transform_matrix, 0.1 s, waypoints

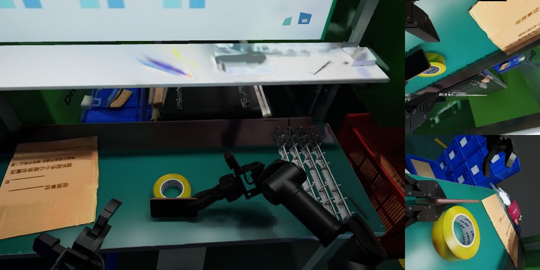R 479 11 63, -19 88 -43, 91 -1 -42, 9. L 409 240 151, 90 -21 -39, 28 -41 87, 99. Camera -16 10 911, 70 -4 -72, -2 -100 3
right matrix: 0.373 0.908 -0.191 0.479 0.471 -0.008 0.882 0.011 0.799 -0.419 -0.431 0.063; gripper: 0.009
left matrix: 0.347 0.277 0.896 0.409 0.885 -0.414 -0.215 0.240 0.311 0.867 -0.389 0.151; gripper: 0.099

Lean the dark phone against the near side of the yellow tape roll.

right matrix: 0.374 0.907 -0.195 0.479 0.471 -0.005 0.882 0.011 0.799 -0.421 -0.429 0.063; gripper: 0.001
left matrix: 0.349 0.271 0.897 0.407 0.878 -0.430 -0.212 0.250 0.329 0.861 -0.388 0.149; gripper: 0.100
